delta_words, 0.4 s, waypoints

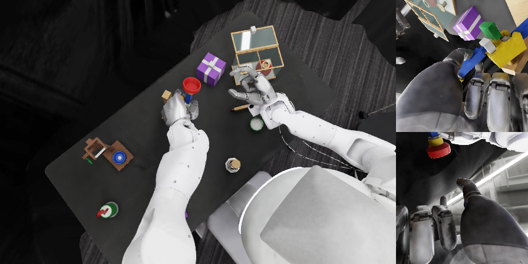R 110 711 301, -99 -15 -1, -3 30 -95, 40, tips -48 -72 200, -46 -121 199, -22 -77 98, -3 -78 93, 16 -85 82. L -32 791 278, 29 79 54, -88 0 47, 15, tips -45 80 194, -46 102 193, -28 75 100, -8 77 94, 9 86 86. Camera 996, 0 98 19, 100 0 0

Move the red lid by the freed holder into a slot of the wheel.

R right 0 tipaway 0 open 1t500499500 L left 8 down 1 away 4 tipaway 0 close 15t500500500
